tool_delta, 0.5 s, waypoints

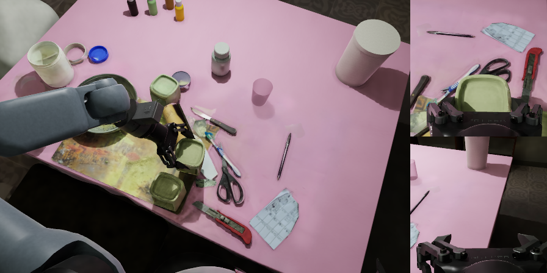R 451 794 30, 12 58 81, 99 -2 -14, 103. L -38 844 313, 60 79 -13, -22 1 -98, 84. Camera 971, 0 92 40, 100 0 0

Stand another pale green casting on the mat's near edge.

L388523417495501506459
